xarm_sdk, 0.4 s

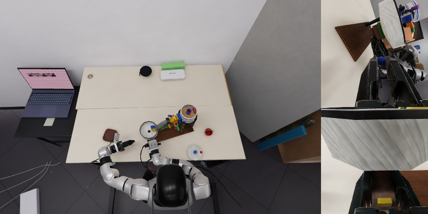R 317 113 81, 95 27 -13, 27 -96 0, 23. L 272 222 110, 40 -91 -15, -31 -28 91, 13. Camera 20 39 1116, 44 0 -90, -2 -100 -1
right.set_servo_cartesian([317.0, 113.2, 81.2, 180.0, -82.7, 15.7])
right.set_gripper_position(239)
left.set_servo_cartesian([272.4, 222.3, 110.1, 99.1, -23.2, 20.2])
left.set_gripper_position(133)

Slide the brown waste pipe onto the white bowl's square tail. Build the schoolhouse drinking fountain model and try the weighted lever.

right.set_servo_cartesian([320.3, 113.2, 81.1, 181.1, -82.8, 14.7])
right.set_gripper_position(110)
left.set_gripper_position(0)
